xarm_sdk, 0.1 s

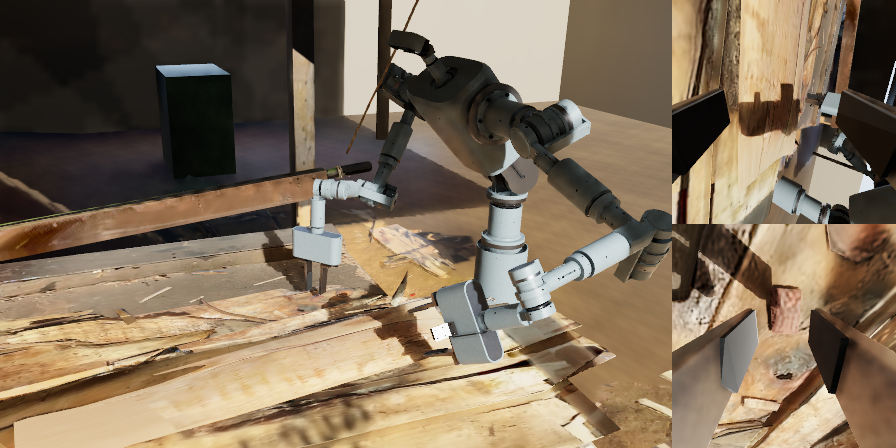R 437 -37 48, 5 4 -100, -63 78 0, 41. L 408 586 222, 27 -82 -50, 16 -47 87, 88. Camera 1007 1670 906, -33 -88 -34, -94 35 0
right.set_servo_cartesian([437.3, -37.2, 48.4, -179.8, 3.4, -141.0])
right.set_gripper_position(396)
left.set_servo_cartesian([408.4, 586.4, 222.4, 120.1, 0.2, 18.6])
left.set_gripper_position(848)

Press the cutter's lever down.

right.set_servo_cartesian([438.1, -36.1, 50.7, -180.0, 3.9, -141.1])
right.set_gripper_position(387)
left.set_servo_cartesian([408.5, 586.4, 222.3, 120.1, 0.2, 18.6])
left.set_gripper_position(850)
